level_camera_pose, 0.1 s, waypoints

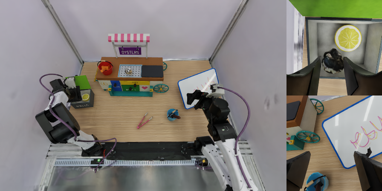R 283 639 372, -8 24 97, 96 27 1, 87. L -476 784 444, -10 80 59, 99 2 14, 40. Camera 863, -2 86 51, 100 2 0
R571660343492524597596527501087 L381696361490580559599502514040

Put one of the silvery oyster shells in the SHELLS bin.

R571660343492524597596526501087 L382699361493581558599501511030
